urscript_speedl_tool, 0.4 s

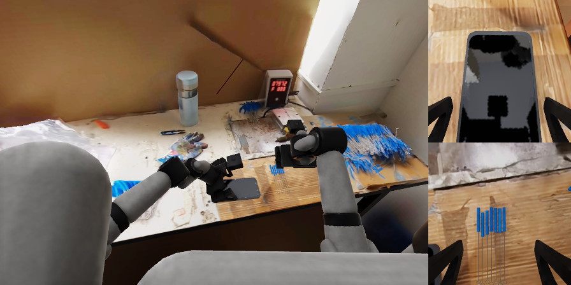R 243 541 444, -1 87 49, 100 0 3, 71. L 56 603 386, 68 73 6, 10 -1 -100, 89. Base. Camera 629, 0 72 70, 100 0 0

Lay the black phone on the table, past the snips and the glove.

speedl(in_tool([0.000, 0.000, 0.000, 0.00, 0.00, 0.00]), a=5) # right
rq_move(53) # right
speedl(in_tool([0.000, 0.000, 0.035, 0.00, 0.00, 0.00]), a=5) # left
rq_move(3) # left
set_base([0.000, 0.000, 0.000])
